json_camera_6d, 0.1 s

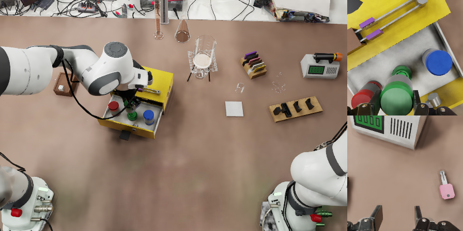R 856 -119 1285, -21 25 95, 94 -22 27, 48. L -184 -49 1152, -2 43 90, 71 64 -29, 46. Camera 1184, 2 -44 -90
{"right": {"position": [0.856, -0.119, 1.285], "rotation": [-0.277, -0.943, 0.184, 0.938, -0.224, 0.266], "gripper": 0.048}, "left": {"position": [-0.184, -0.049, 1.152], "rotation": [0.705, -0.632, 0.322, 0.709, 0.642, -0.292], "gripper": 0.046}}

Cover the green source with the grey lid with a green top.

{"right": {"position": [0.903, -0.125, 1.302], "rotation": [-0.366, -0.928, 0.066, 0.905, -0.339, 0.257], "gripper": 0.048}, "left": {"position": [-0.184, -0.049, 1.152], "rotation": [0.705, -0.632, 0.322, 0.709, 0.642, -0.292], "gripper": 0.006}}
